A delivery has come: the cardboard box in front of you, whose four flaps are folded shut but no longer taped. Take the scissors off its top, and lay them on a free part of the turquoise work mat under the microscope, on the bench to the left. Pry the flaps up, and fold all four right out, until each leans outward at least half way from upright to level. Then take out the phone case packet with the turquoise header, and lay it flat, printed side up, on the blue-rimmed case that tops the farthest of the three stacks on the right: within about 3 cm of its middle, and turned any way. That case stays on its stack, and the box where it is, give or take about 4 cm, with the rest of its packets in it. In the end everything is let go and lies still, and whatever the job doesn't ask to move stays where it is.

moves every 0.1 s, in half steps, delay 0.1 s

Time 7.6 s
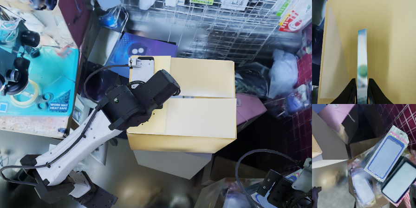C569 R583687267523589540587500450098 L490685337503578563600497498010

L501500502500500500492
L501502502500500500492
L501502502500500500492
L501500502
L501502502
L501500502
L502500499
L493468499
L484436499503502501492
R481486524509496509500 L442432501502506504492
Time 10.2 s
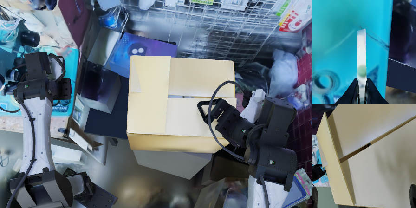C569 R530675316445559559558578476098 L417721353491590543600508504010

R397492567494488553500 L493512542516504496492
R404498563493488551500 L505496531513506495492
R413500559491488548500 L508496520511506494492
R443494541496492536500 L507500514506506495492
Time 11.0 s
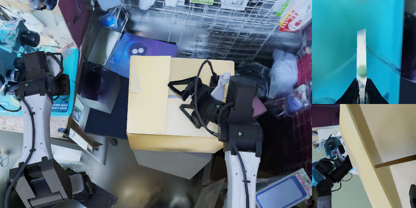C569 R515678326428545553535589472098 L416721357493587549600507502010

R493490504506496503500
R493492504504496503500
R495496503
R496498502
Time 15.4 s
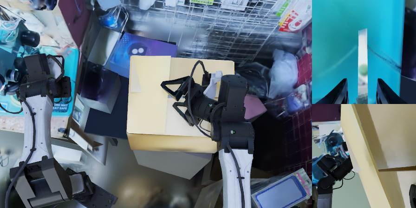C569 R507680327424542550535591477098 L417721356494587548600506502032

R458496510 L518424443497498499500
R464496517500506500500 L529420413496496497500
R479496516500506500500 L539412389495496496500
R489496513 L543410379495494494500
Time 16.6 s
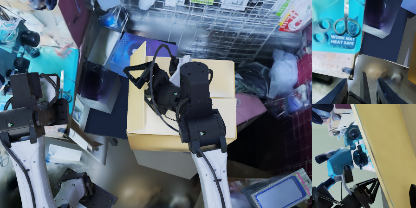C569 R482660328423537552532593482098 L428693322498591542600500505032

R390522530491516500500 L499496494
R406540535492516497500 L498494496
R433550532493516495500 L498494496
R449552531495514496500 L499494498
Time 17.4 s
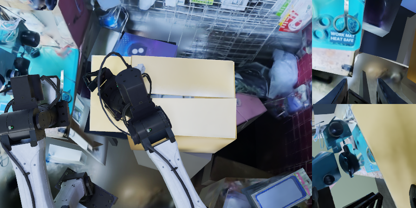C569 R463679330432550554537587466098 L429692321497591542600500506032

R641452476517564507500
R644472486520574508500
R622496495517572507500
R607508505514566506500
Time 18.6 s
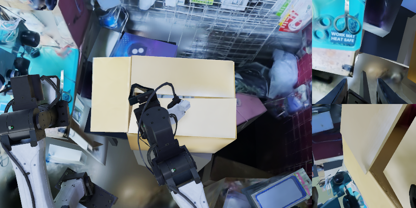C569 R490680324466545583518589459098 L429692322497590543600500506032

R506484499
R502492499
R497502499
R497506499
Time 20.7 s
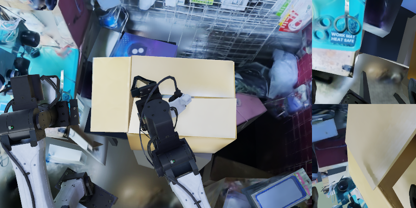C569 R490680331468543584516590460098 L429692322497590543600500506098

R496494556
R497494538
R498496522
R502478512499498498500
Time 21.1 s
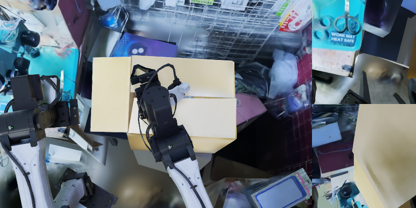C569 R490680337468542585516591460098 L429692322497590543600500506098

R507454517502500499500
R513434525507502501500
R520424530513504502500
R534422548521506505500
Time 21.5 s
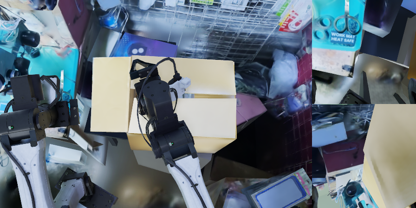C569 R490671339468540586514592463098 L429692322497590543600500506098

R543422561526508507500
R558434585531510508500
R569438606541512510500
R574460621539512509500
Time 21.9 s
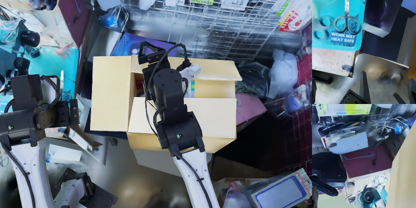C569 R498662349471528592508596473098 L429692322497590543600500506098

R572472625538512507500
R572500621525514505500
R581530618513516502500
R577558600499518503500 L521476498504518498500
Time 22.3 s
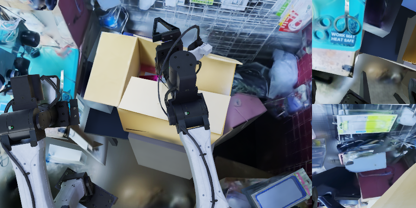C569 R504660365473514595507599488099 L429692322497590543600500506098

R576582589489518501500 L544450498510536497500
R577568530483518502500 L569416494521560496500
R577550478478518500500 L588400488529576494500
R586530426475520499500 L607406485533588494500
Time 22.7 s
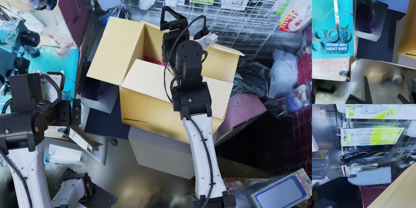C569 R510665371476515596506599486099 L436681323507585552599501485098

R590490392479520499500 L619414486533594494500
R605460369486518478500 L623434490527598491500
R622456362484514456500 L622444493521598489500
R619482357476506436500 L625466503514600488500
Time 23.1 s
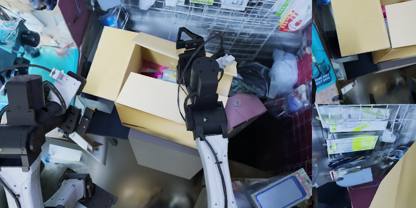C569 R524663352485527595511596474099 L453667321535574557582506442098

R610508355468500422500 L629480505509602486500
R606538353460496415500 L631490504508602485500
R605552351454494411500 L632490502509600482500
R603554347450486418500 L632494502512602480500
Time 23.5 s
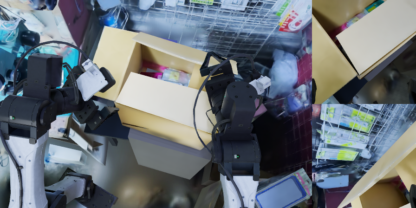C569 R542660329500541591544582463099 L473668325561573532544503410098

R599550343450478425500 L630490498519602476500
R593550337447468433500 L629500496502582474500
R581554334445460441500 L629510496484564474500
R570556335443454446500 L629526496455538478500
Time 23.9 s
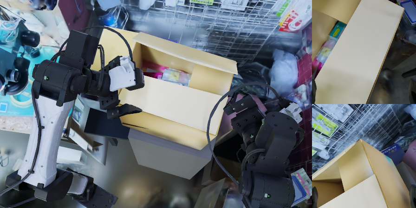C569 R561663306513559580570552451099 L494671326574567502502501400098

R559550336444450448500 L626538500434518485500
R554540335447448451500 L610540499433506488500
R549534335448446453500 L594534499440498488500
R534526358456450460500 L556510496460496487500
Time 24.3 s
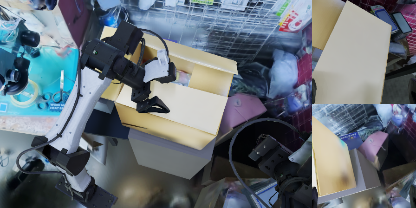C569 R577670281519575563586519452099 L512681328574563478494472404098

R521522385463452467500 L530494493474498489500
R496514432475460482500 L515488494484500490500
R485506467486470491500 L511490494487500493500
R478498489495480498500 L510492497489500492500
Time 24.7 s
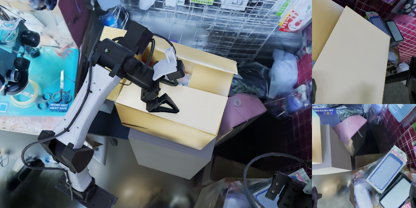C569 R582672267521582553593499464099 L514681327576560475496466406098

R480496497498486501500 L507492496490502494500
R482494500501490502500 L507494496493502495500
R485494501502494504500 L504496498494502497500
R487496500502496504500 L500496496
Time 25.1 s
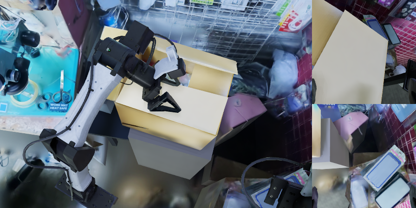C569 R581672266519582554595498469099 L516681328578557472494463407098

R491498500 L498496496
R496500500
hold
hold
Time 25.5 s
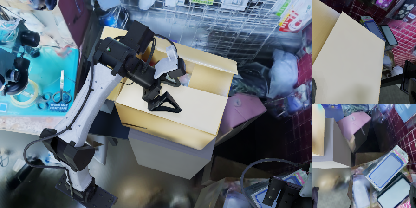C569 R580672266517582554595500470099 L516680327578556471494462408098

hold
hold
hold
L462492501514482511460
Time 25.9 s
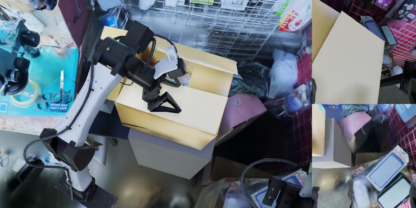C569 R580672266517582554595500470099 L516680327578556471494461408098

L427482502526462520460
L377468506543436534460
L342448512558418542460
L326454534551410541460
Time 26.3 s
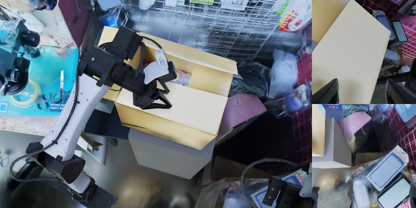C569 R580672266517582554595500470099 L499674324573568502522480404024

L324476556535406541477
L325510589503406532492
L332532601478412523500
L334532602470418511500
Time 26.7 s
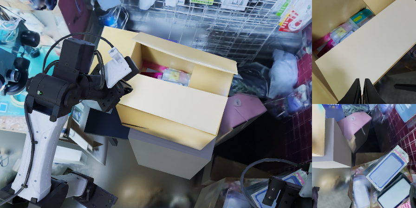C569 R580672266517582554595500470099 L475671335557575533560490420006

L341528594473424505500
L352534579473428500500
L360536573473428500500
L400564554474448502500
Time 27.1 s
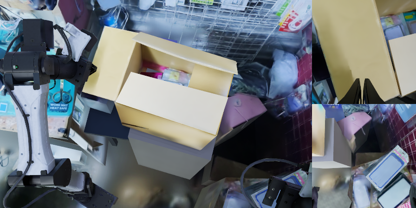C569 R580672266517582554595500470099 L449678352542581541587478455006

L433588540475466504500
L467604519484482504500
L481602516497488506500
L494564505508490507500
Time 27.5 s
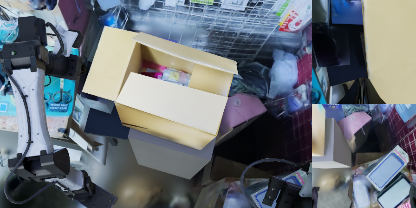C569 R580672266517582554595500470099 L445695353541587529589470466006

L505518497518490509500
L508484485521486510500
L508482471516484510500
L504488460510482506500
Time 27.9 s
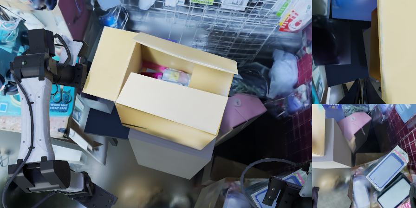C569 R580672266517582554595500470099 L446698351537586536591474469006

L505494450506482503500
L507496444504482503500
L510496441501482502500
L510496441501482502500
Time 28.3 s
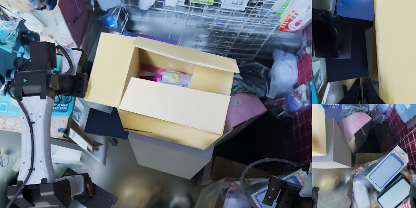C569 R580672267518582554595499470099 L447698344533586540594476475006

L509500439500482500500
L509502439500482500500
L509502439500480500500
L508504442498480501500
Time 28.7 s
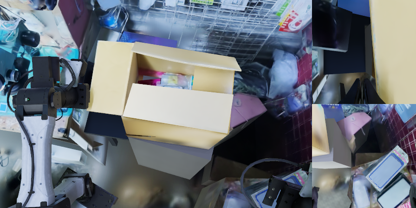C569 R580672266518582554595499470099 L448697335529585543595477481006

L508504442498480501500
L507506444497480499500
L505508445497480499500
L493482461498484501500
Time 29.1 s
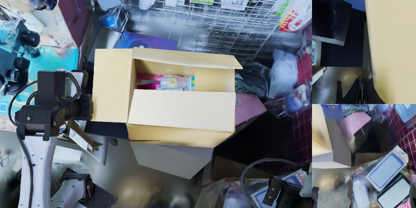C569 R580672266518582554595499470099 L450696327527585545596476487006

L481458476498488501500
L484430490506496508500
L493416495515504515500
L522416491529518530500
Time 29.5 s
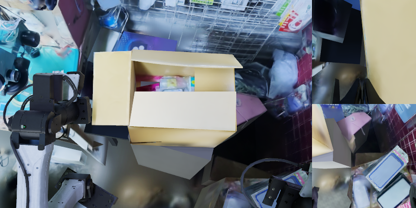C569 R580672266518582554595499470099 L451685325526583548596478486006

L545414488541526544500
L572434496546520537500
L578452516550502522500
L586476536550486505500
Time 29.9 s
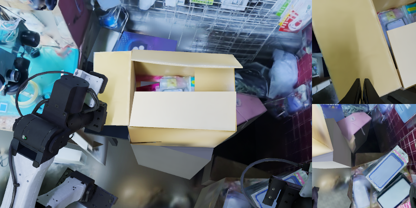C569 R580672266518582554595499470099 L470676320529578556591496458006

L599484552554480495500
L610484560555478485500
L617474565556478478500
L608468561554480474500
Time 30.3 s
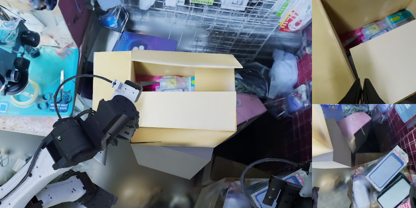C569 R580672266518582554595499470099 L487679322531568566589504454006

L596462554550482474500
L554458544539482475500
L521458536528482481500
L496464527521482484500
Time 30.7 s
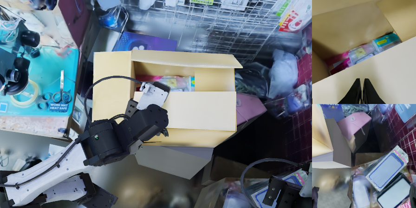C569 R580672266518582554595499470099 L501678326535556575589504455006

L490472521517484489500
L489478517513486491500
L488482515512486494500
L488484511511488494500
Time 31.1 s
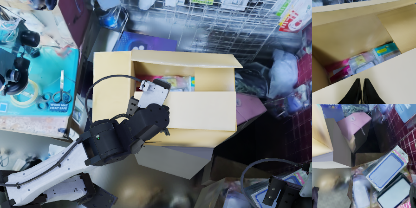C569 R580672266518582554595499470099 L501677328534552579591504459006

L488486506506492495500
L492488502504496495500
L495492498
hold
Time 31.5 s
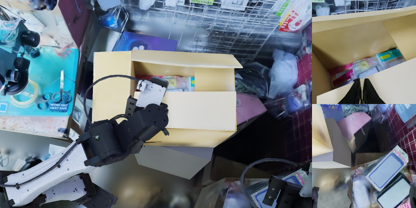C569 R580672266518582554595499470099 L499674329532548582593502462006

L502504499
L502506499
L502506499
L502504499
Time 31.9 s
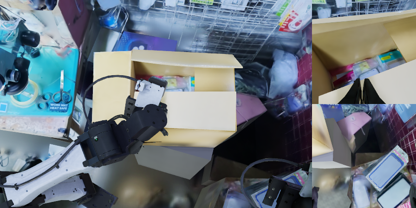C569 R580672266518582554595499470099 L499674329532548582593503463006

hold
hold
hold
L512498523504500498540
L522496547508498498540
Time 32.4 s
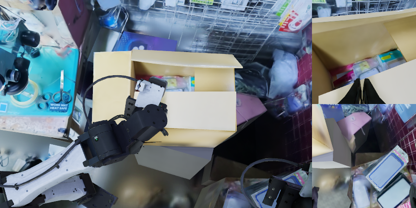C569 R580672266518582554595499470099 L499674329532547582593502462023

L533494568512498496540
L540496581514496497540
L544490581516498496540
L546482580517500493526
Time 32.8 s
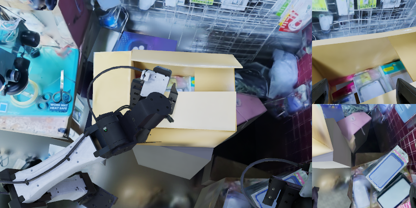C569 R580672266518582554595499470099 L504675341529542586594503466091

L544470576517500493511
L542458573519498493500
L540444569518498491500
L537438567518496491500
